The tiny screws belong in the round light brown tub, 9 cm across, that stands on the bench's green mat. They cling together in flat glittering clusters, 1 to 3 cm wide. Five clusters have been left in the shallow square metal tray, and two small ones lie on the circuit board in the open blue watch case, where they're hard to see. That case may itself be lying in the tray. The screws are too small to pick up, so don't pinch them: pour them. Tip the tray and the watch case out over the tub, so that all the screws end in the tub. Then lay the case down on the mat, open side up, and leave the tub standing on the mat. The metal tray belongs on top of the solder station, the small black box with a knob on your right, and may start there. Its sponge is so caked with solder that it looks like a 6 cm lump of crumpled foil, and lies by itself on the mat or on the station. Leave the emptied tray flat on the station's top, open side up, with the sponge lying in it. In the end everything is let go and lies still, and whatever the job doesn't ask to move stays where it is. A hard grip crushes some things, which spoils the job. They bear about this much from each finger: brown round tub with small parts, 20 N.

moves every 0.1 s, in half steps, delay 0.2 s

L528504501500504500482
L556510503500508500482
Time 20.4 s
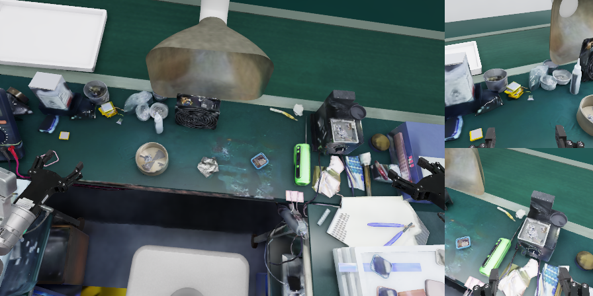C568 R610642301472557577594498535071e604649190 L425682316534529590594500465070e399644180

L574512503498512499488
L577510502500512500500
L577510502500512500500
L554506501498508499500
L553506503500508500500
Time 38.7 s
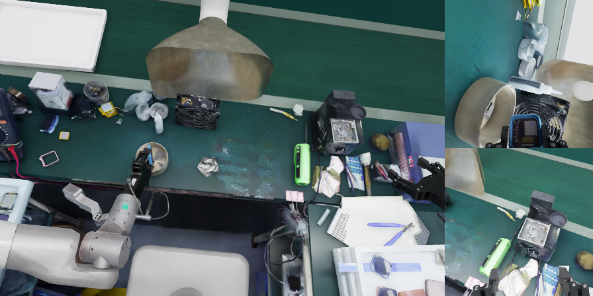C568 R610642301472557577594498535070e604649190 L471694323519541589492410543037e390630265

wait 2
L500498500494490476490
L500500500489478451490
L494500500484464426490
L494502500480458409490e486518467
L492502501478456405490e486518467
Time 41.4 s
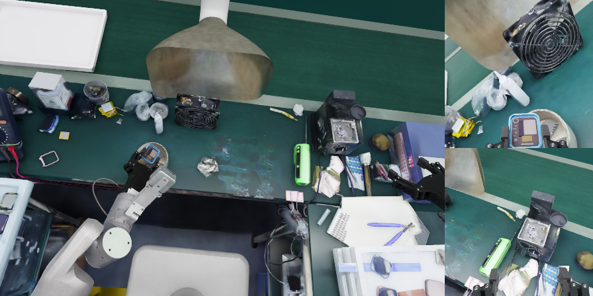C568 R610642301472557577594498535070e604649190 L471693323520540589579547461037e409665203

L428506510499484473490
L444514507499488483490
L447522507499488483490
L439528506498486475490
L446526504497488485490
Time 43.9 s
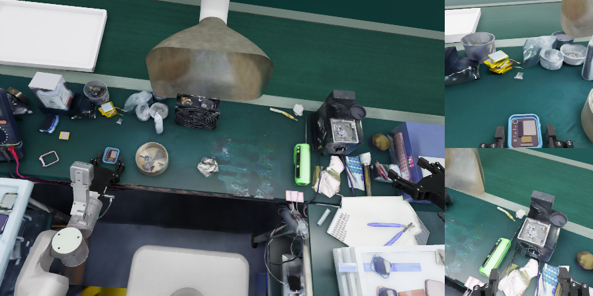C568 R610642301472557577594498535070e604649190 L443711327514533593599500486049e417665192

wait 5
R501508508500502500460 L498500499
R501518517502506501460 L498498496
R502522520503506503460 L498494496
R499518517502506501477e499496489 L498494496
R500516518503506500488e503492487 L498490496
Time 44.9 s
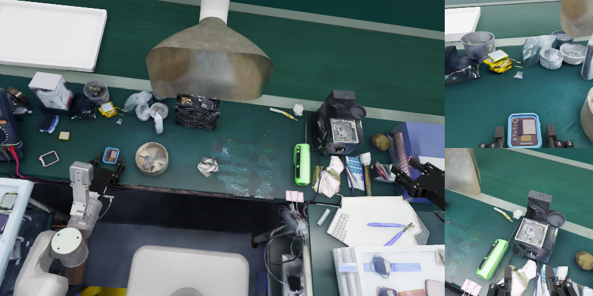C568 R610645303474557578595498533033e603650190 L443711327514534593599500486050e417665191

R500524516500504500500 L497486495
R499526517502506501500 L495484493
R500522521502506501500 L492484494
R499520520502506501500 L492486494
R500518521503506500500 L494486492
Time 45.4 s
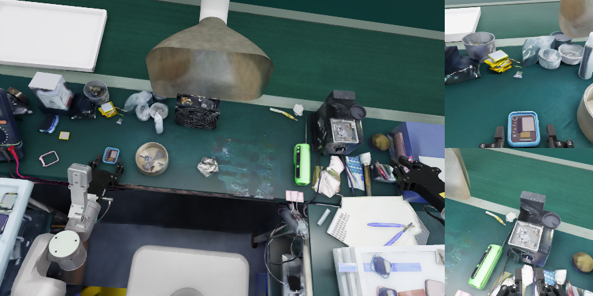C568 R611650308479555581596498527016e601651190 L442709325514534593599499486050e416664189

R499518520503506503500 L495486493
R499518520503506503500 L492484491502500501520
R502520520502506501500e492508503 L488482490502500501520
R500522521502506501500e492508503 L485482487502500501513
R500522521503506500500 L486480486
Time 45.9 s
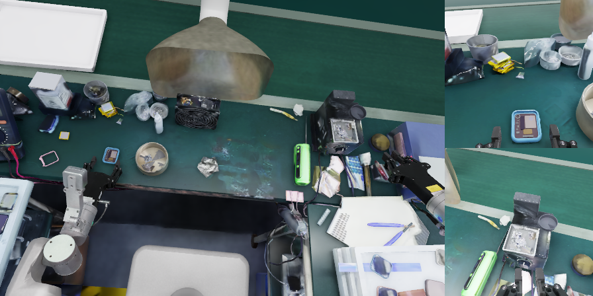C568 R611655313483554583598498521016e598655193 L441707322514534593599499486062e415662187

R499520520504506501500 L486480486
R500520521503506503500 L488480487
R500520521503506503500 L488482487
R500520521502506501500 L486482486
R499520520502506501500 L485480484
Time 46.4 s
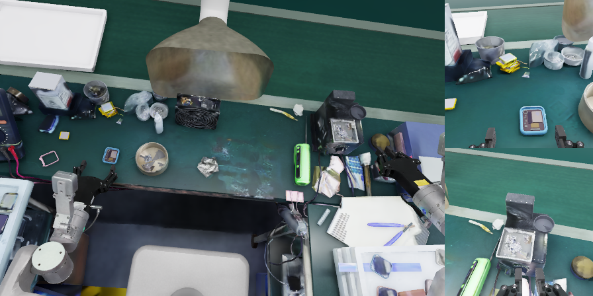C568 R612660318488552585599498515016e594658195 L438703318513535593599500486070e413658183

R500520521503506503500 L483480486
R500520521503506503500 L483480486
R500520521502506501500 L483480486
R497518521503506500500 L486482486
R499518520503506500500 L488482487
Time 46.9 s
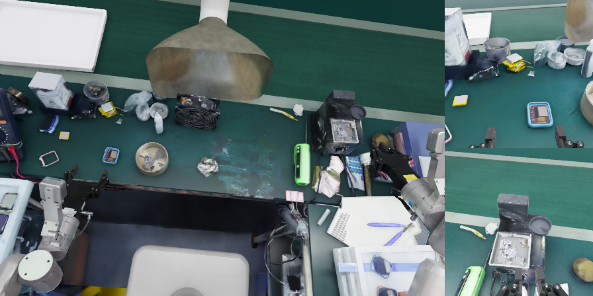C568 R612665323492551586600499510016e591661198 L434700314513535593599500486070e411654178

R498514514 L491486492
R500510513502504501500e497502503 L496490499
R502510513 L499492502
R498514512502502501500 L500492503
R501512511502504501500 L500494503
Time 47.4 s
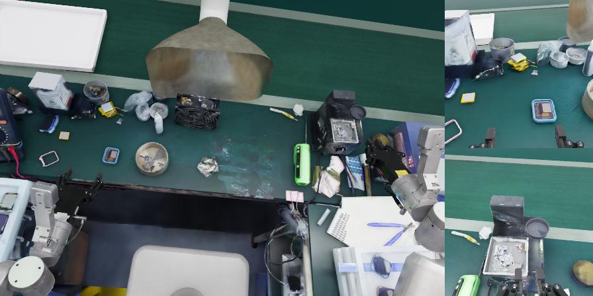C568 R612669327496549587600499505016e588663200 L431698312513535593599500486070e411651176

R498510512 L500494503
R499508510502504501500 L500494503
R501508511 L502496501
R499508510 L502496501
R501506508501502498500
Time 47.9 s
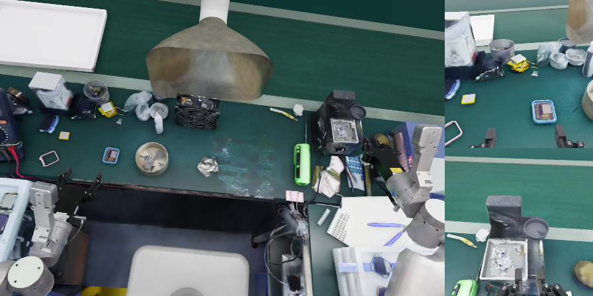C568 R613672329498548587600500502016e586664202 L431697312513534593599500486070e410651176

R500506506
R498506506502502501500
R501506508
R499506507
R499506507500502500500
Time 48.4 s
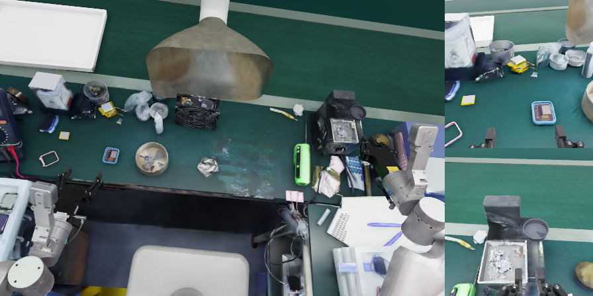C568 R613674331500548588600500500016e585665203 L431697312514534593599500486070e410651176

R501506508
R499506507502502501500
R500506506
R499506507502502501500
R500504506
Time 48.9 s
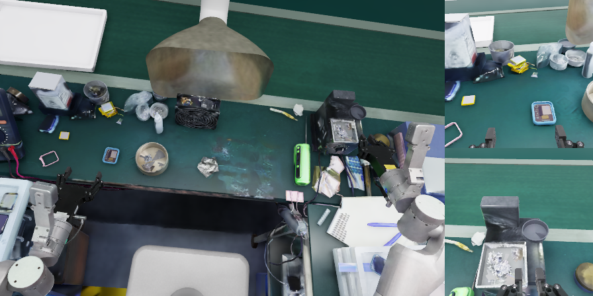C568 R613675332501547588600500499016e584666204 L431697312513534593599500486070e410651176

R499502504
hold
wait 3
R499508507
R500514513
R500518513
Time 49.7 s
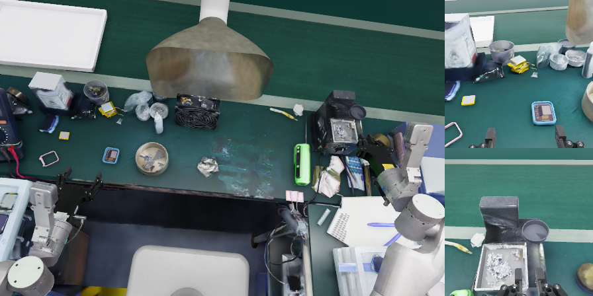C568 R613676333502547588600500498016e583666205 L431697312513534593599500486070e410651176

R500514513
R499508507
R499506507
R501508508
R499510510
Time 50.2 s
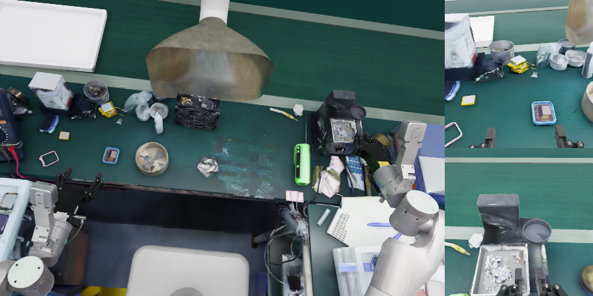C568 R613679336501547588600500498016e583666206 L431697312513534593599500486070e410651176

R499510510
R499508510
R501506508
R499506507
R500506506
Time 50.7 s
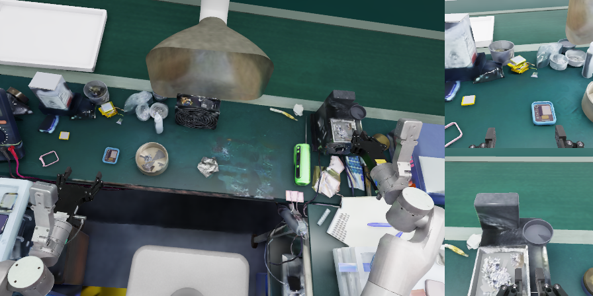C568 R613682338501547588600500498016e583667208 L431697312513534593599500486070e410651176

R500506506
R500504506
R499504507
R499506507
R499506507
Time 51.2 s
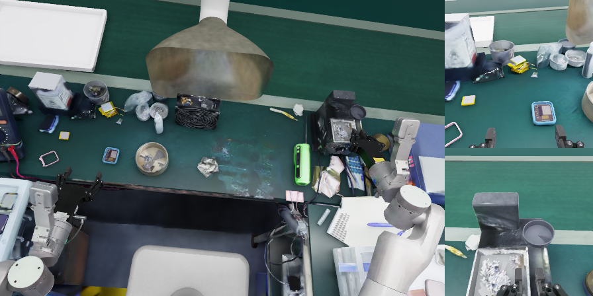C568 R613683340501547588600500498016e583667209 L431697312513534593599500486070e410651176

R500506506
R499504507
R501506508
R500504506
R502500501500502500484
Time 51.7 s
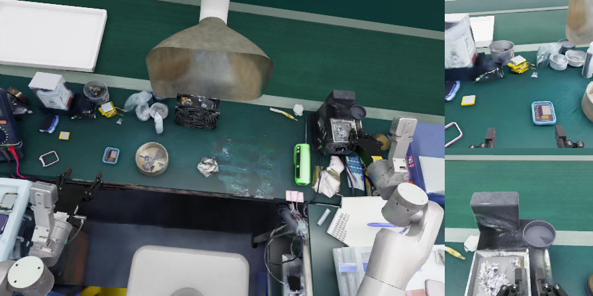C568 R613684341501547588600500498016e582667211 L431697312513534593599500486070e410651176

R500498500500502500484
R497498500500500500493
hold
hold
hold
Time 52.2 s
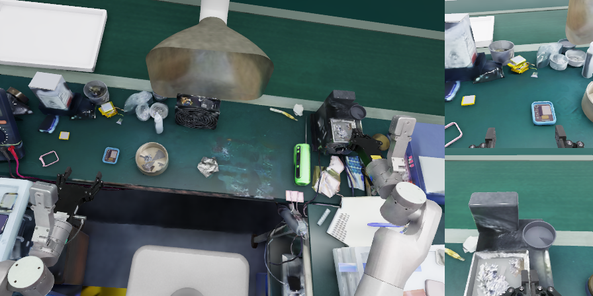C568 R613685342502547588600500497002e582667211 L431697312513534593599500486070e410651176

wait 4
R500490500
R500480500
R494474498501498498498
R488474495501494498498
R482478493501494498498
R484482491500494497498
R479482490501494498498
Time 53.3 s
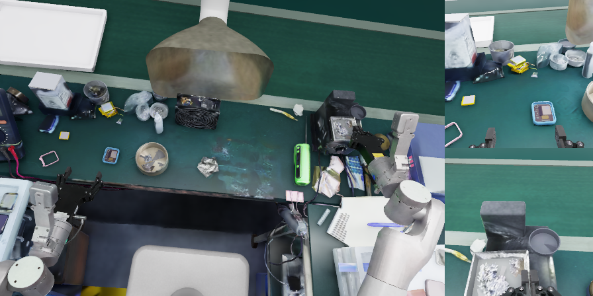C568 R610680341500547589600499500002e583666211 L431697312513534593599500486070e410651176

R485486493501496498498
R481494492500494500498
R475498489498492499498
R472500489500492497498
R472500489501492498498
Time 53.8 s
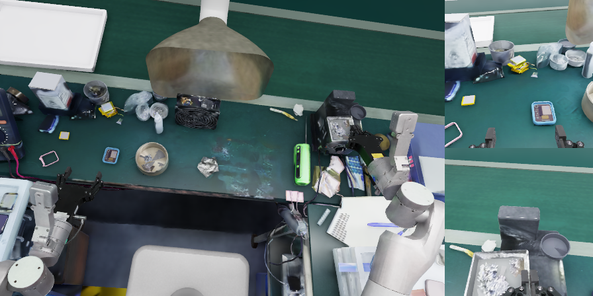C568 R606676340496546589600498506002e584666209 L431697312513534593599500486070e410651176

R472500489501490498498
R472498489500490497498
R472498489500492497498
R471498488501492498498
R484502491
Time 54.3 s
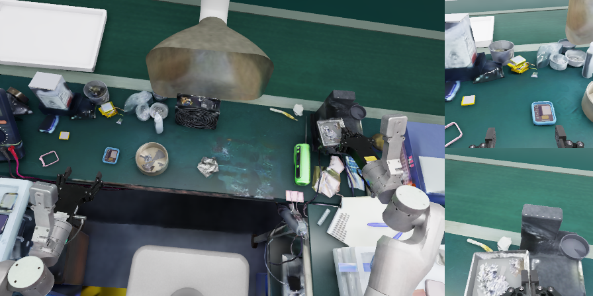C568 R598675337490546588599496513002e585665206 L431697312513534593599500486070e410651176

R482504493501494498498
R477502493500492497498
R470502493500492497498
R471502494500492497498
R470504493501492498498
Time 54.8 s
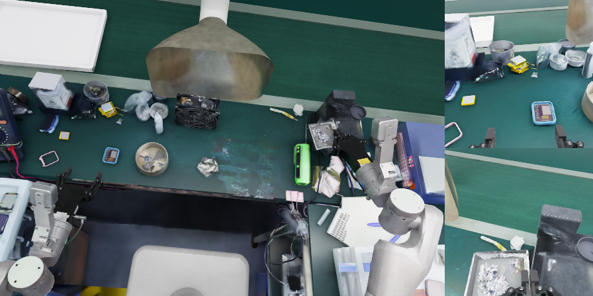C568 R592675336485545588598494520002e585665203 L431697312513534593599500486070e410651176

R472502492501492498498
R471504491501492498498
R471502494500492497498
R481502494
R481502497501494498498
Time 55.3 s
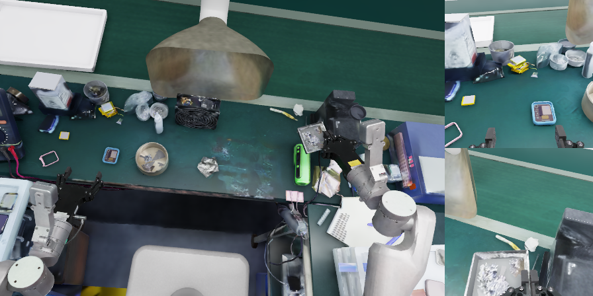C568 R585675334480545587596492526002e585665201 L431697312513534593599500486070e410651176

R477504496501492498498
R471506497500492497498
R471504497500492497498
R470504495501490498498
R471504497501492498498
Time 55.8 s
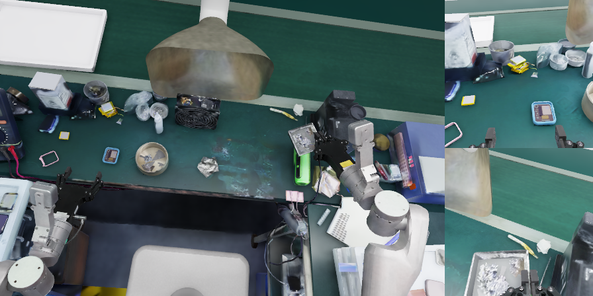C568 R579675333475545586594491532002e586664201 L431697312513534593599500486070e410651176

R471504497500492497498
R470502495501492498498
R483500499501494498498
R482504500501494498498
R476504501501492498498
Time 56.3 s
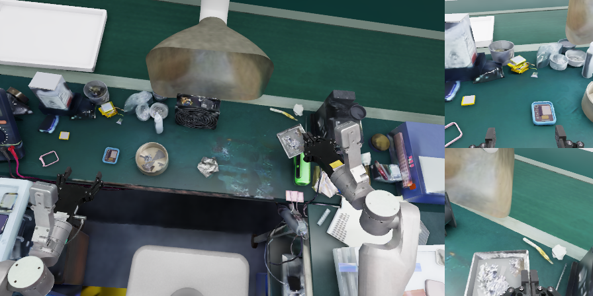C568 R571676333469544584591489539002e586664200 L431697312513534593599500486070e410651176

R470504498501492498498
R472502499500492497498
R470502501501492498498
R472502502503492497498
R472504499501492498498
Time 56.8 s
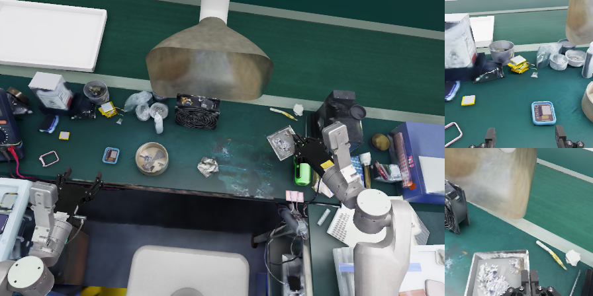C568 R565677332465545582588487545002e587664201 L431697312513534593599500486070e410651176

R472502499501492498498
R483500501501494498498
R483502501501494498498
R477504502501492498498
R470504501501492498498
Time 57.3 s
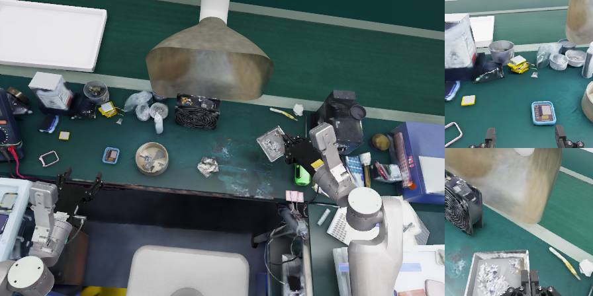C568 R558677332460544580585485551002e587664202 L431697312513534593599500486070e410651176

R472502502500492497498
R472502502501492498498
R472502502503492497498
R470504501501492498498
R470504501501492498498
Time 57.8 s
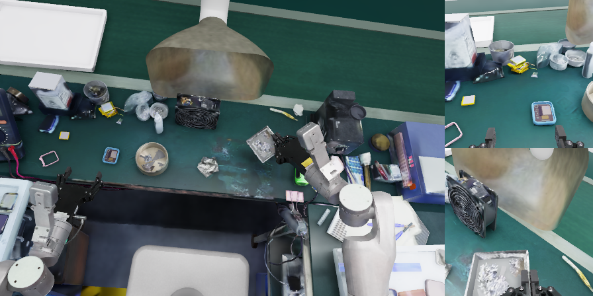C568 R551678332455545577581483557002e588664204 L431697312513534593599500486070e410651176

R485502503
R483502501501494498498
R477502502501492498498
R470504501501492498498
R472502502501492498498
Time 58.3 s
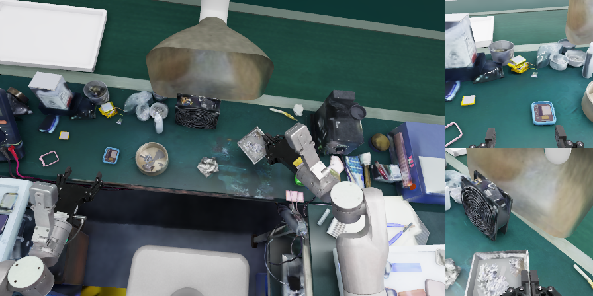C568 R545679332451545575577482561002e588664206 L431697312513534593599500486070e410651176

R470502501501492498498
R472502502501492498498
R469502502501490498498
R469502502501490498498
R482500503
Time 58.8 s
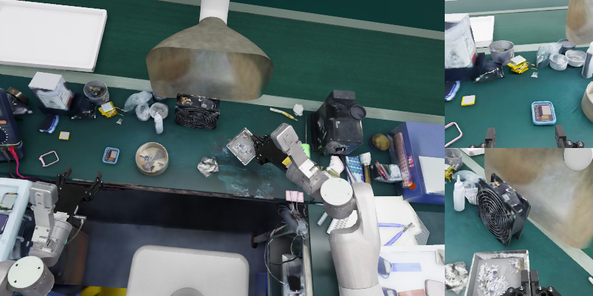C568 R538680332447545572572480566002e588664209 L431697312513534593599500486070e410651176

R483502501501496498498
R475502502501494498498
R469502502501492498498
R471502504501492498498
R469502502501492498498
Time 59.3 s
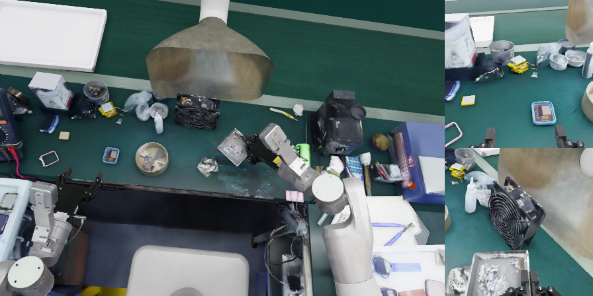C568 R531681332443546568567479571002e588664212 L431697312513534593599500486070e410651176

R469502502501490498498
R469502502503490500498
R472502502503492500498e487506512
R480500502
R479500503500496500498
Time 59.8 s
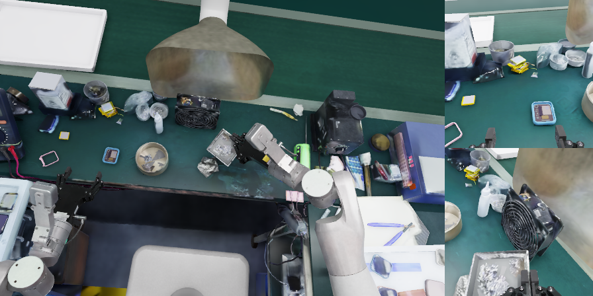C568 R524682333438546564561476576002e587665216 L431697312513534593599500486070e410651176

R475502502501492498498
R469504502501492498498
R471504507501492498498
R469502505501492498498
R471502504501492498498
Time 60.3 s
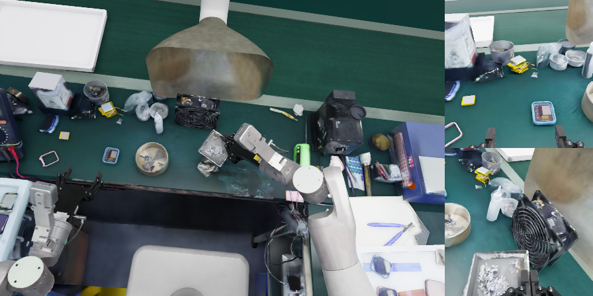C568 R518683333435547560556475579002e585665219 L431697312513534593599500486070e410651176

R469502502501490498498
R469502505501490498498
R480500504
R480500504501496498498
R475504505501494498498
